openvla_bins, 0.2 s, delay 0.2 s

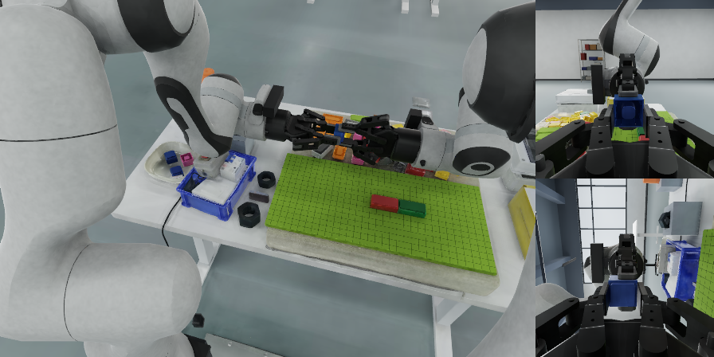R 178 -99 785, -97 -19 17, 0 67 74, 30. L 151 -102 793, 96 20 -18, -27 71 -66, 29. Camera 679, 0 -68 -74

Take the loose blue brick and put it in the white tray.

127 128 128 128 127 128 161 128 127 128 128 128 128 0
